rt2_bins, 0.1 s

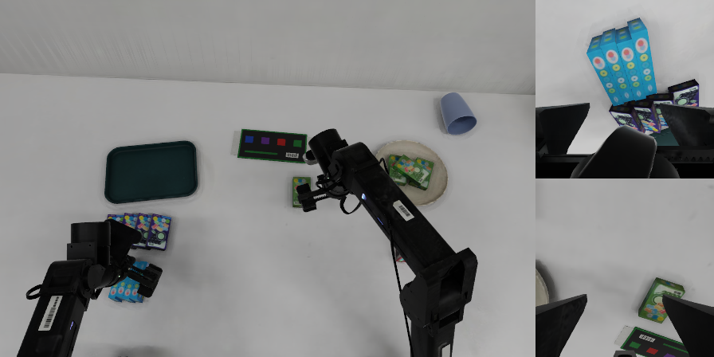R 417 -129 72, 22 -6 -97, -30 95 -12, 87. L 234 306 67, 37 -8 -93, 35 93 6, 87. Camera 18 18 883, 48 1 -88, 4 -100 1

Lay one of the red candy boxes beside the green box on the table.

0 123 120 130 120 135 137 0 133 126 127 131 130 116 0
